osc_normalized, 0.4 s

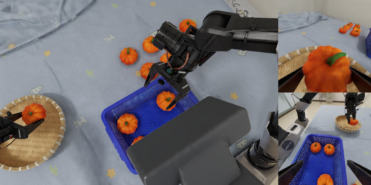R 308 -106 238, -8 56 -83, 99 15 0, 90. L 519 288 101, 34 -64 -69, -80 -58 15, 77. Camera 176 46 747, 31 -20 -93, -54 -84 0

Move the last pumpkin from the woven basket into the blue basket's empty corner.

[0.000, 0.000, 0.000, 0.000, 0.000, 0.000, -0.92, -0.154, -0.238, 0.053, 0.029, -0.011, -0.074, 0.21]
